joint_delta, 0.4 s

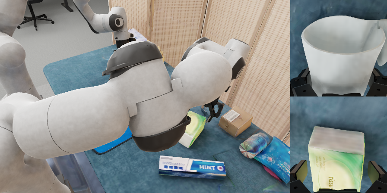R joints -35 66 59 -75 -46 90 -43, 632 -218 80, -39 0 -92, 36 -92 -16, 85. L joints 22 35 -5 -111 -19 133 -42, 560 372 31, -8 -32 -94, 50 -83 24, 70. Camera 140 -627 698, 37 66 -65, 87 -49 0

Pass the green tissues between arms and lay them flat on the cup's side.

R512512492496497519514500 L499487503497501487498460
